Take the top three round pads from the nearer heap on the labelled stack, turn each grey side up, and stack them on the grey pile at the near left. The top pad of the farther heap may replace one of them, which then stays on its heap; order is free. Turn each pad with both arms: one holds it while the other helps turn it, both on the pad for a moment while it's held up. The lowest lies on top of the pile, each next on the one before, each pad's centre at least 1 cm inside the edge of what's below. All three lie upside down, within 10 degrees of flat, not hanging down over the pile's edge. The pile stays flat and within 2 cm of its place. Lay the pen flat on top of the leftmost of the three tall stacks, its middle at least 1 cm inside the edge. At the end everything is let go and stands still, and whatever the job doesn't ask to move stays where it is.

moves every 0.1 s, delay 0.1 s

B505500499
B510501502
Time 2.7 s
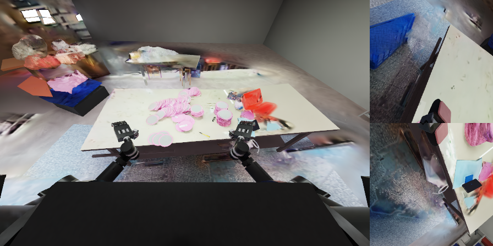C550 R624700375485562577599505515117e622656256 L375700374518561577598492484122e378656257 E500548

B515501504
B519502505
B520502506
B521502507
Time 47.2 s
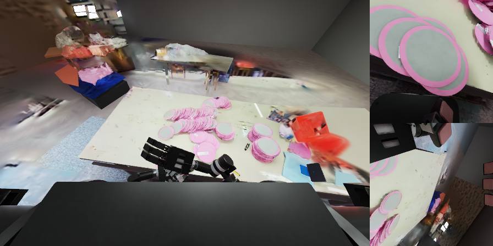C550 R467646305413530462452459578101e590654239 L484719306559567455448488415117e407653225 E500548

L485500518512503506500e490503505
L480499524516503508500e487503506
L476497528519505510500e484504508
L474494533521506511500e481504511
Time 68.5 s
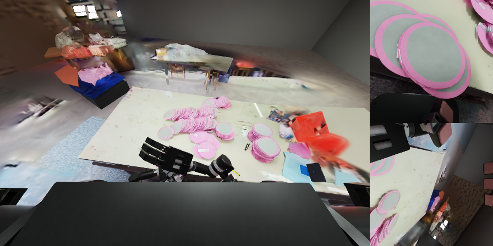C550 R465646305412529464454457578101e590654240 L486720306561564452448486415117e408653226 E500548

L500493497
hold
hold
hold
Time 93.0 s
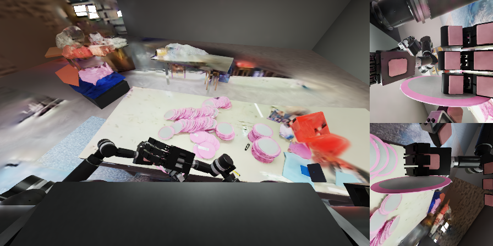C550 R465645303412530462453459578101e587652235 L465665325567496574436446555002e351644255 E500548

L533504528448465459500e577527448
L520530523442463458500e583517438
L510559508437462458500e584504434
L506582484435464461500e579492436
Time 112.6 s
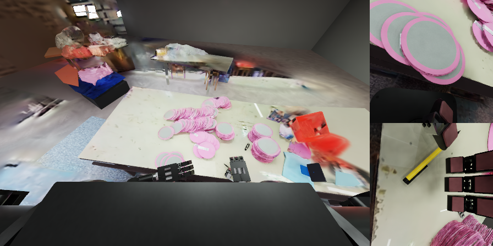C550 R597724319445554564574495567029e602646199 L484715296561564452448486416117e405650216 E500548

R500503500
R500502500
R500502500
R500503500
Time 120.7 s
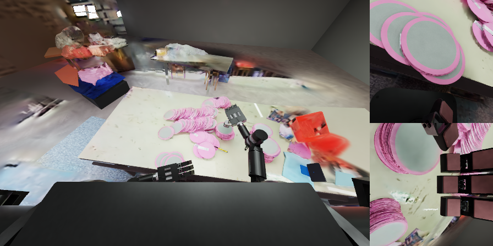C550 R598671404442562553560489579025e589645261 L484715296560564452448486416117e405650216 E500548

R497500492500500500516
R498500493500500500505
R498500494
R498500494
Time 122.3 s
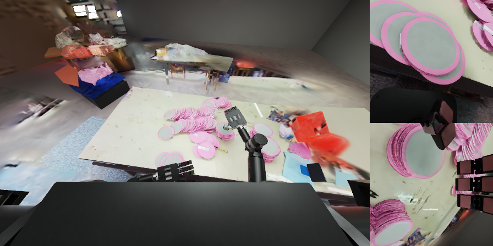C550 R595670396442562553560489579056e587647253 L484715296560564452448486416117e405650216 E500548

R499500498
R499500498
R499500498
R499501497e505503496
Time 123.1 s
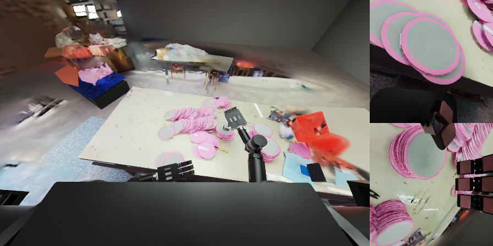C550 R594670394442562553560489579056e588648251 L484715296560564452448486416117e405650216 E500548

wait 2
R499501499e499500499
R496506496500499500500e501501497
R492512492499497500500e505503493
R489517488499496501500e508505489
R487521485500495501500e511506485
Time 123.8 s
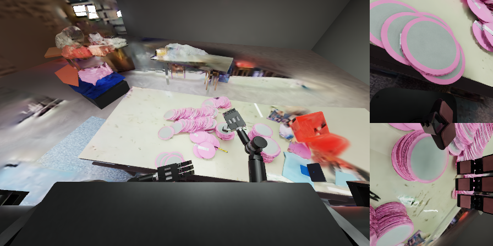C550 R591674391440562551557489581056e590649248 L484715296561564452448486416117e405650216 E500548

R486524481500495501500e513506482
R485525477500495502500e514506479
R485527473499495502500e515506477
R487527471499495503500e516505476
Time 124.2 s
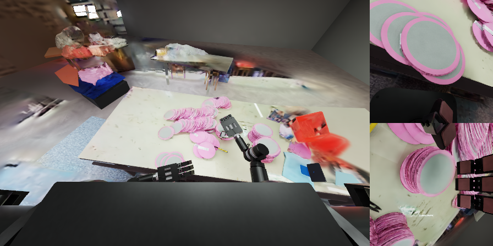C550 R585683383435561546552490585056e595651241 L484715296561564452448486416117e405650216 E500548

R490526470500496503500e517504475
R493524468500498503500e517503474
R495522468499498503500e517502474
R499521469499499503500e516501476
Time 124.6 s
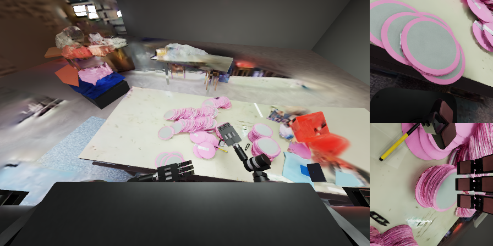C550 R581695369430557543547493588056e603653229 L484715296560564452448486416117e405650216 E500548

R502518471500500503500e515500477
R504516473499501503500e514499479
R505514476499502502500e512499482
R505511481499501502500e510499485
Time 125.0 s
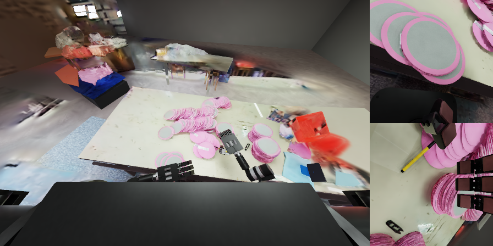C550 R582701357429555544549494587056e609652220 L484715296560564452448486416117e405650216 E500548

R504508486e507499490
R503504492500501500500e504499494
R501502497e501500497
hold
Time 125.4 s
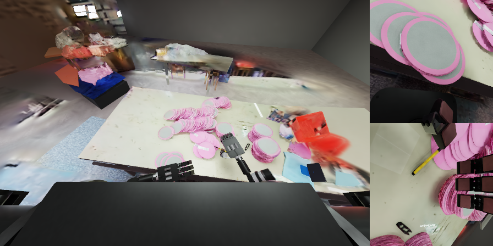C550 R583703353428554544550495587056e611652217 L484715296561564452448486416117e405650216 E500548

hold
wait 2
R500507500e499501503
R500521500e498502510
R500529500e498502515
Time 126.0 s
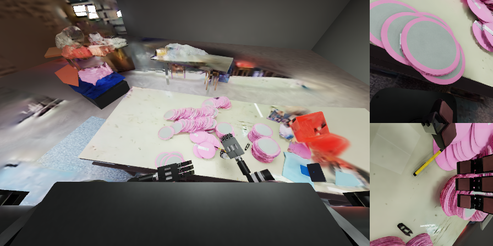C550 R583708353429555544550495587056e611652218 L484715296560564452448486416117e405650216 E500548

R500522500e498502512
R500509501e499501506
hold
hold
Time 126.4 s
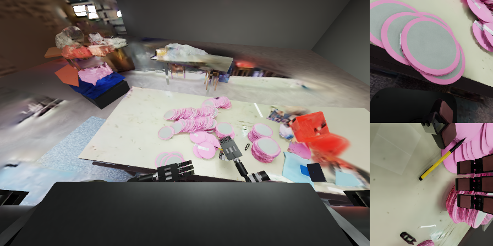C550 R584714353429554544550496587056e611653222 L484715296561564452448486416117e405650216 E500548

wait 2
R500502503501499500474
R499504507502498500474
R499505508503497500500
R500504507502498500500
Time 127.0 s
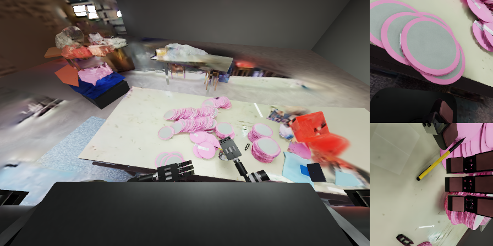C550 R583715355427553543548493588030e611653225 L484715296561564452448486416117e405650216 E500548

R501504506501499499500
R500503505502498499500
R500503504
R500503504501499500500
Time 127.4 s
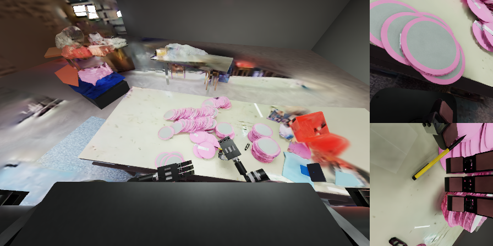C550 R583716357427553543545491589030e612653230 L484715296561564452448486416117e405650216 E500548

R500502504501498500500
R500502504
R500502503501499500500
R500502503
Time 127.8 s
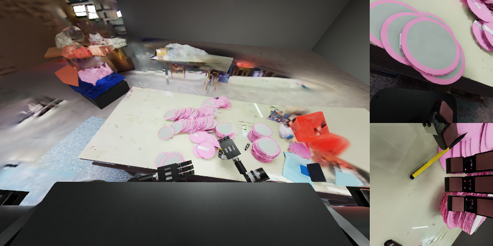C550 R583717359426552542543490590030e612653233 L484715296561564452448486416117e405650216 E500548

R500502503501499499500
R500502502
R500502502501499500500
R500501502
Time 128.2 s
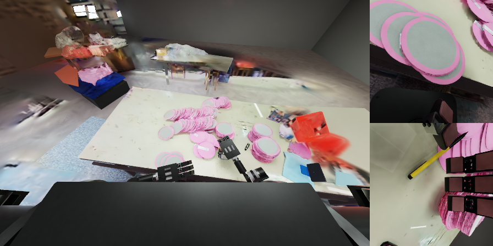C550 R582718360425552542542488590030e613653236 L484715296561564452448486416117e405650216 E500548

R500501502
R500502502
R500502502501499500500
R500501503
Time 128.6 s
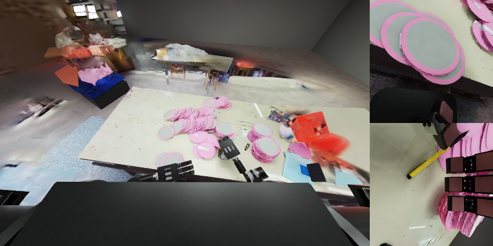C550 R582719361425552541541487590030e613653238 L484715296561564452448486416117e405650216 E500548

R500501503
R500501502501499500500
R500501502
R500502502
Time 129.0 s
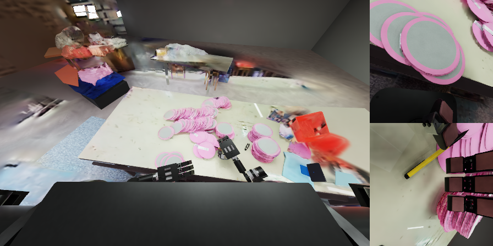C550 R582719362425551541540486591030e613653240 L484715296561564452448486416117e405650216 E500548

hold
hold
hold
hold
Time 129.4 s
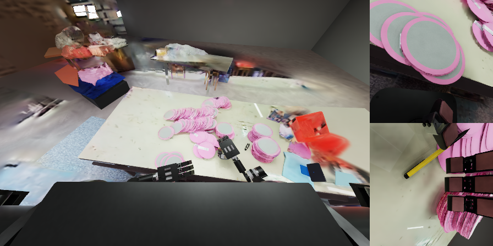C550 R582719362425551541540486591030e614652242 L484715296561564452448486416117e405650216 E500548

hold
R500502500
R500504500
R500504501
R500504501
R500503500
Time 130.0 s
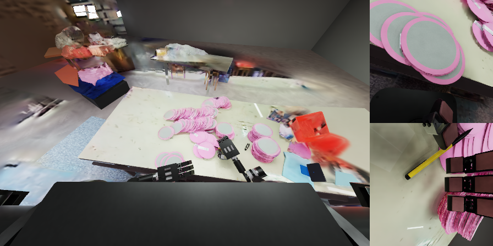C550 R582721362425551541540486591030e614652244 L484715296561564452448486416117e405650216 E500548

R500503500
R500503500
R500502500
R500502500
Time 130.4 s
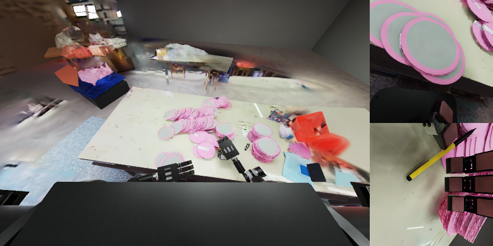C550 R582722362425551541540486591030e614652245 L484715296561564452448486416117e405650216 E500548

R500502501
hold
R500502500
R500503500
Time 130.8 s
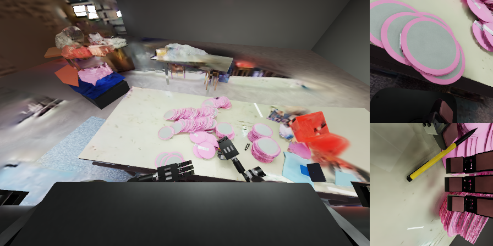C550 R582723362425551541540486591030e614652246 L484715296561564452448486416117e405650216 E500548

R500502500
R500502500
R500502500
R500502501
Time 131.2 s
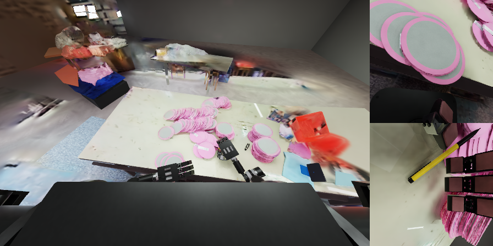C550 R582724362425551541540486591030e614651248 L484715296561564452448486416117e405650216 E500548

R500503500
hold
hold
hold
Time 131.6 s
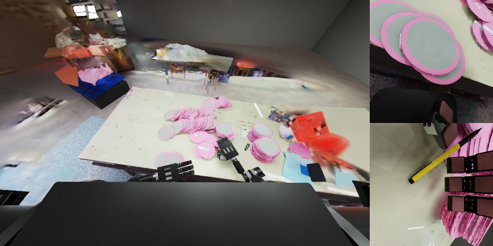C550 R582724362425551541540486591030e614651249 L484715296561564452448486416117e405650216 E500548

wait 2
R501500501
R501500502
R501500502
R502500502
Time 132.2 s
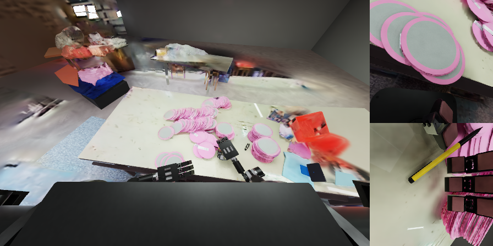C550 R583725362425551541540486591030e614651250 L484715296561564452448486416117e405650216 E500548

R502500503
R501499503
hold
hold
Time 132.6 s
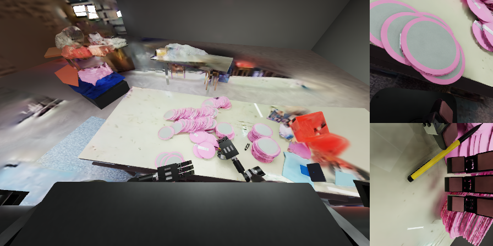C550 R583724363425551541540486591030e614651251 L484715296561564452448486416117e405650216 E500548

hold
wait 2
R500501500501500500480
R500501500501500500480
hold
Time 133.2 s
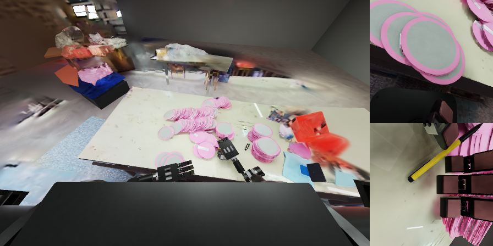C550 R583725363425551541540485591010e614651252 L484715296561564452448486416117e405650216 E500548

hold
hold
hold
hold
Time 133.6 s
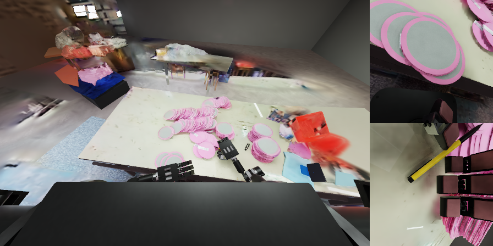C550 R583725363425551542540485591010e614651252 L484715296561564452448486416117e405650216 E500548

hold
hold
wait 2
R500494499
R500489498
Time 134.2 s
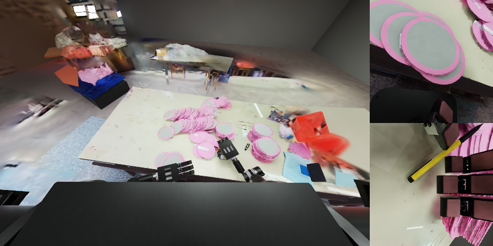C550 R583723364425551542540485590010e614651250 L484715296561564452448486416117e405650216 E500548

R499488496
R498487497
R499494498
hold
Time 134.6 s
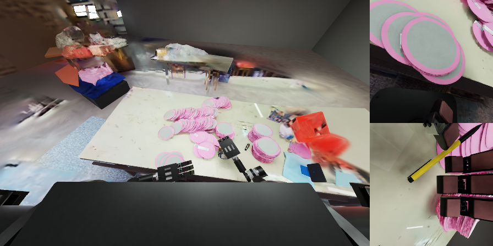C550 R583719363425551542540485590010e614652243 L484715296560564452448486416117e405650216 E500548

hold
hold
R500494499
R500488499
R500487499
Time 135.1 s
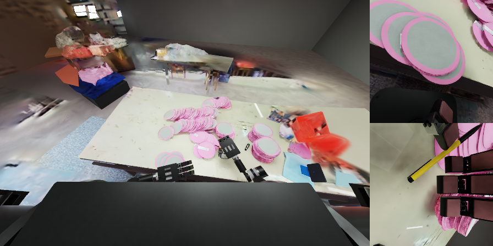C550 R583716362425551542540485590010e614653240 L484715296561564452448486416117e405650216 E500548

R500488500
R500488500500500499500
R500487501
R500487501499500499500
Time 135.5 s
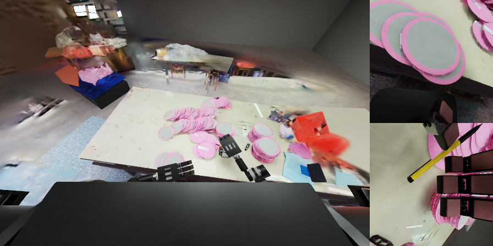C550 R583711363425551542540485590010e614653235 L484715296561564452448486416117e405650216 E500548

R501487501499500498500
R501486501
R501490501
R501491503500501498500
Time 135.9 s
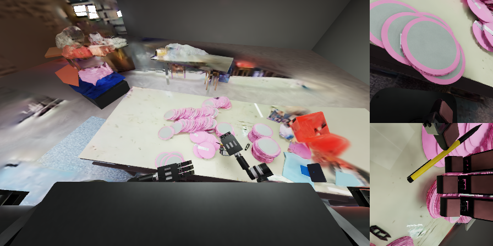C550 R583705363426553541540485591010e616653231 L484715296561564452448486416117e405650216 E500548

R501489505499501497500
R501487504499501497500
R502487504500501497500
R501488505500501498500
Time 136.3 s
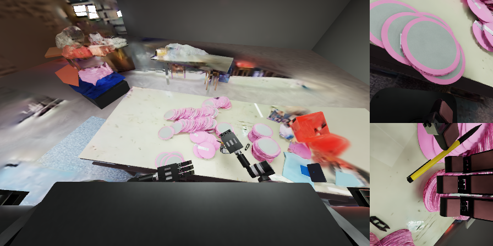C550 R584700365429557542541485590010e617653229 L484715296560564452448486416117e405650216 E500548

R501491504499501498500
R502492506
R503491509500500498500
R503490510500501497500
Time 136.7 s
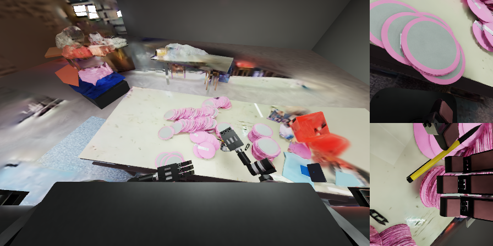C550 R585697368431559542541485590010e619653230 L484715296560564452448486416117e405650216 E500548

R503491510499501497500
R503491510499501497500
R502492508
R502495509500500498500
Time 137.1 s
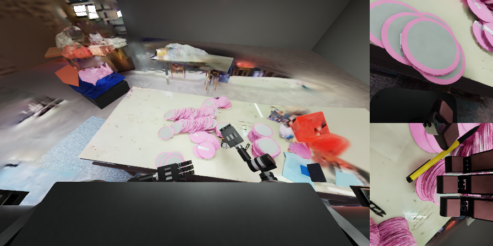C550 R586693372434562542542484589010e622653233 L484715296560564452448486416117e405650216 E500548

R504497511499501497500
R505496513499501497500
R504495513500500497500
R504495513500501497500
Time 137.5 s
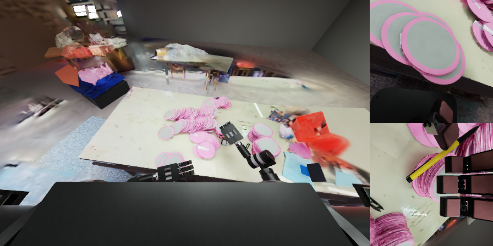C550 R588691377437565542542484589010e625652238 L484715296560564452448486416117e405650216 E500548

R503497510
R503499510500500498500
R504501512499501497500
R504500513
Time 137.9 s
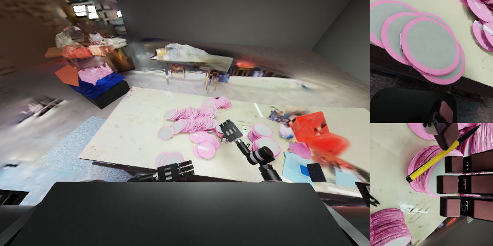C550 R589690381439567542543483589010e627652242 L484715296560564452448486416117e405650216 E500548

R504499514499500498500
R505500513499501497500
R504499511500501497500
R502501510500501498500
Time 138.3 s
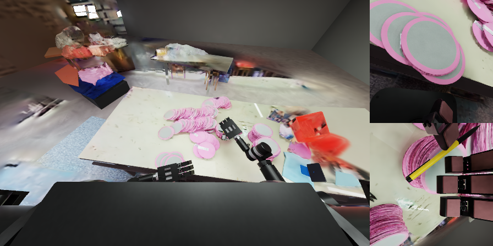C550 R591691387443570542544483588010e628650249 L484715296560564452448486416117e405650216 E500548

R504502512500501498500
R504502513499501498500
R504501513499501497500
R504501513
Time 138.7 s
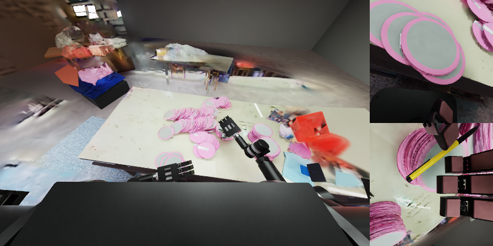C550 R593691392446572542545482588010e628650253 L484715296560564452448486416117e405650216 E500548

R503501511499500498500
R503502510
R504502510
R503503509500501499500
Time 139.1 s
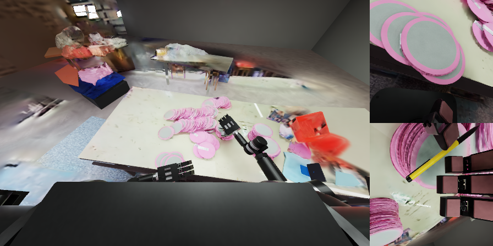C550 R595692397448574542544482588010e628648258 L484715296560564452448486416117e405650216 E500548

R502502509
R502501508
R503501507
R502502507
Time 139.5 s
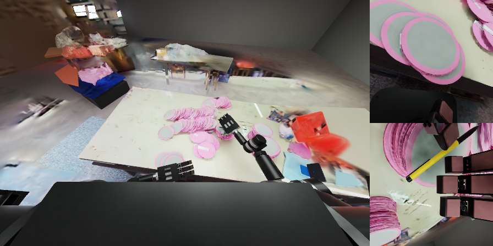C550 R596693400449575542545481588010e626648261 L484715296560564452448486416117e405650216 E500548

R501502506
R501501505
R501501505
R501501504
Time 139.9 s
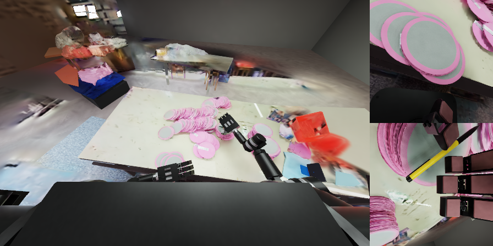C550 R597694403449575542545481588010e624647263 L484715296560564452448486416117e405650216 E500548

R501501504
R501501504
R501501503
R501501503
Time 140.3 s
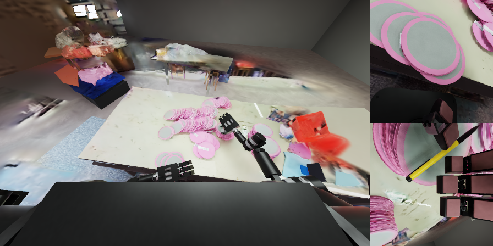C550 R597695404449575542545481588010e623646265 L484715296560564452448486416117e405650216 E500548

R501501503
R501500502
R500500502
R500501502
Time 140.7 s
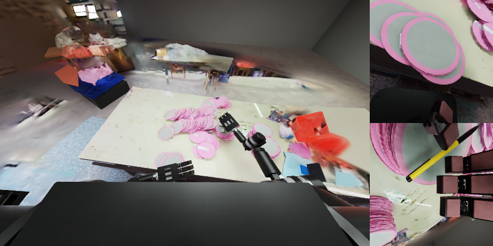C550 R598695405449575542545482588010e623646266 L484715296560564452448486416117e405650216 E500548

R501501502
R501501502
R500500503
R500500503
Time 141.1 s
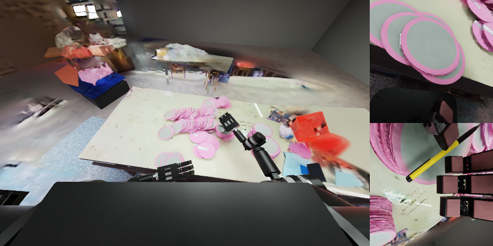C550 R598695406449575542545482588010e622646267 L484715296560564452448486416117e405650216 E500548

R501501502
R501501502
R500500502
hold
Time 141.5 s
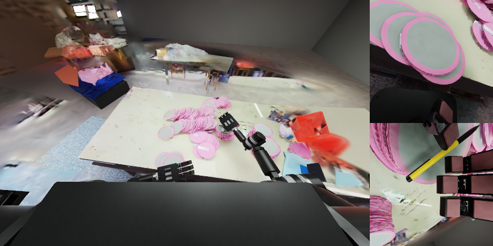C550 R598695407449575542545482588010e622645268 L484715296560564452448486416117e405650216 E500548

hold
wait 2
R500502500
R500503500
R500503500
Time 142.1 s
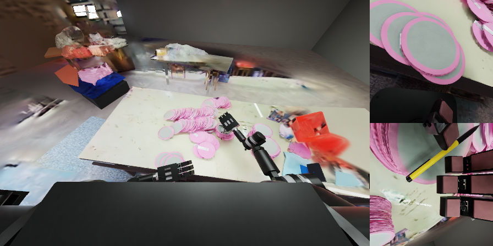C550 R598696407449575542545481588010e622645268 L484715296560564452448486416117e405650216 E500548

R500503500
R500502500
R500502500
R500503501
